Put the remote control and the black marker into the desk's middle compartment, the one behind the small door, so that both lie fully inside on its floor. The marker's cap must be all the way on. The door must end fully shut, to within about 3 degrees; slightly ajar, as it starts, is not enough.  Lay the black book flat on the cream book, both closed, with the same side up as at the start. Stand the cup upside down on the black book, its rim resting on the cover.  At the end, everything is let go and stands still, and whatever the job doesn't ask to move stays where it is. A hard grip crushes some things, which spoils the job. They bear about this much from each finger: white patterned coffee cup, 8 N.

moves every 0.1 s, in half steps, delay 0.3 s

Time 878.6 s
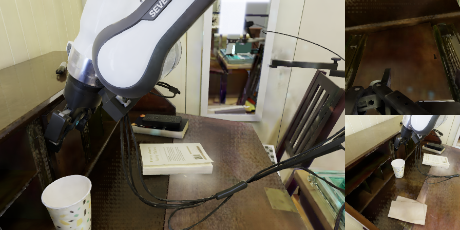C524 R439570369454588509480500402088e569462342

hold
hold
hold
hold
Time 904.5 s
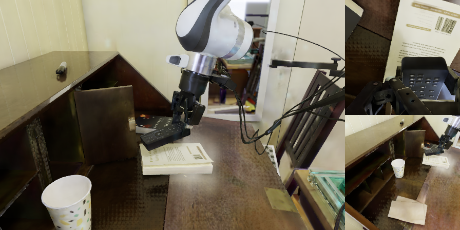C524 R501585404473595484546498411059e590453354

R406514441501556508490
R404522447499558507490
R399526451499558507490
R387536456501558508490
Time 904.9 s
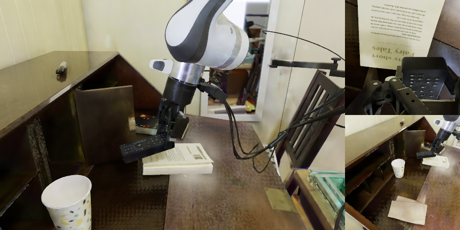C524 R489585390469595490530500405059e588453350

R375544462501556511490
R365558474502548517490
R362570485504542521490
R365570500504534521490
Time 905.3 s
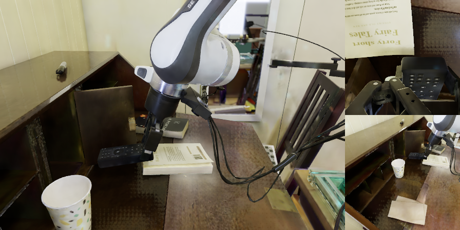C524 R476587381465594498504499400059e580457346

R367566510502526520490
R370552519502520517490
R372540526502514517490
R379532527500512516490
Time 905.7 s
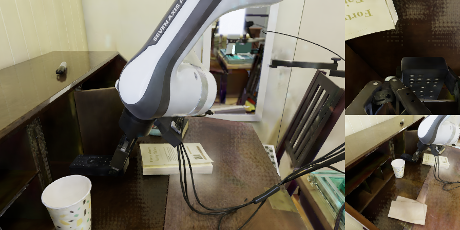C524 R460595377457590506488501401059e567465343

R386528522500510513490
R401528519500510510490
R415526514499508507490
R433526513499506504490
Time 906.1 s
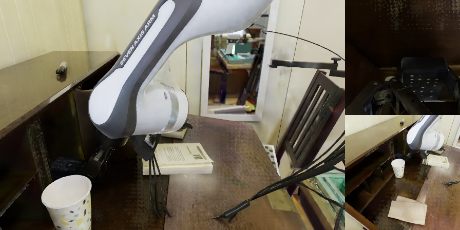C524 R445598379452588508485501401059e557474343

R447524512
R463520509
R474516507
R482514504
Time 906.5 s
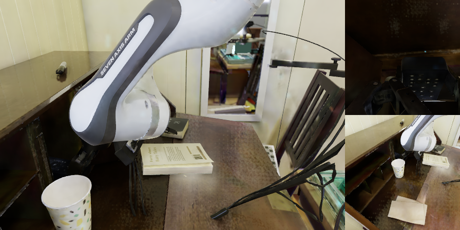C524 R436600380450586509483500401059e552479343

R486514502
R490512503
R493510502
R496506502
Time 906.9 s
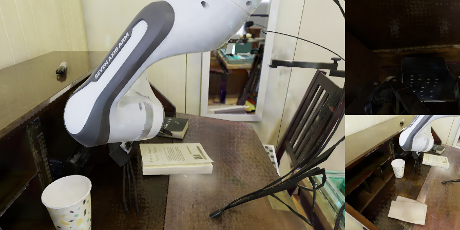C524 R433601381450586509482500402059e550482343

hold
hold
hold
hold
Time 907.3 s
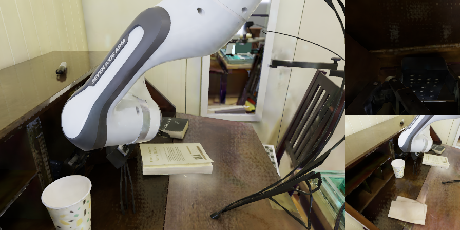C524 R432602381450586509481500402059e549483342

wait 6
R503502500500500500514
R503502500500500500509
R503502500500500500509
R503500502
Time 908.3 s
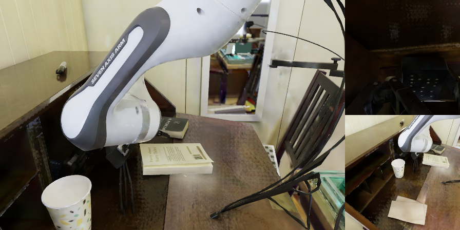C524 R432602381450586509481500402059e549483342

R503498505
R502498504
R502498504
R502498504
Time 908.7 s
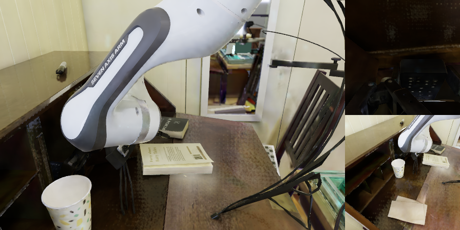C524 R432603381450586509482500402068e550483343

R502498504
R502496504
R500496503
R516482500500496500500
R529468495500490500500
R546462488500482500500
R557458476499472502500
R567464464498464503500
R572472455498460506500
R557482453499466507463
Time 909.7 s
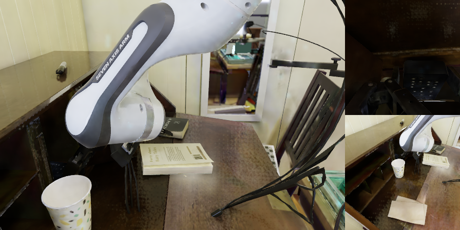C524 R436601381450586508487501401068e552480346

R539492457499474507463
R522500459498480509466
R511506460500484510476
R503512467498486512485
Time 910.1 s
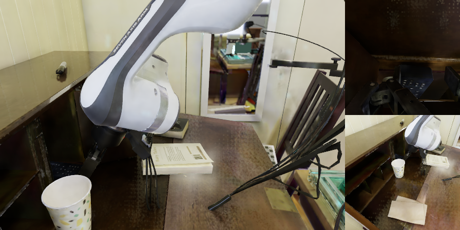C524 R443598378446584499502500400055e558475356

R497518472498490512495
R492526478497492510500
R488530480497496510500
R463528489496498512500
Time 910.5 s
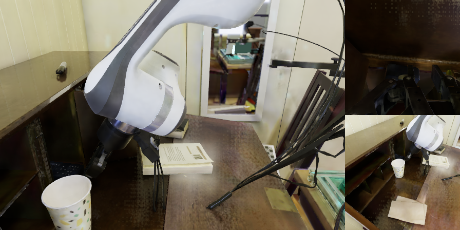C524 R445597374441581495509501400030e561475365

R438522494496500515500
R415516501496502518500
R402512504496504518500
R398514506496504518500
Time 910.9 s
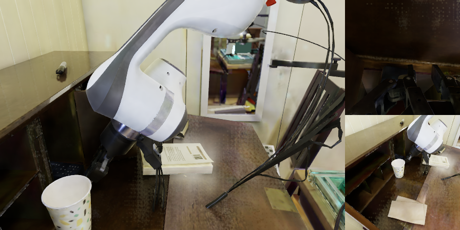C524 R443600373437578494510501400030e561481376

R397514508496504518500
R404514505498504516500
R411516503497504513500
R428518497497504510500
